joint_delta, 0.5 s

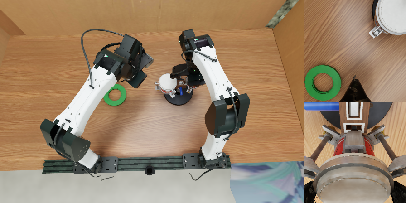R joints 12 111 102 -83 15 -79, 357 -219 177, 2 -26 -96, 100 3 2, 73. L joints -30 101 100 -69 5 13, 338 37 233, 26 -24 -94, -69 -72 -1, 0. Camera 4 -19 907, 32 0 -95, -3 -100 -1

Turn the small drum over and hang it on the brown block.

R499504498501498498460
